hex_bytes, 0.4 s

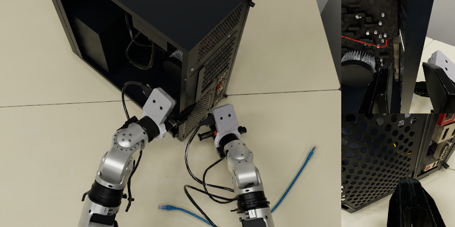R 103 869 405, -32 44 84, 93 0 36, 0. L 35 719 373, 72 19 67, 69 -2 -73, 33. Camera 938, 0 90 43, 100 0 0

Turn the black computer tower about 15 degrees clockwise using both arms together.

8357C583E800800800FFF80C80586B8057FD7F8AF9
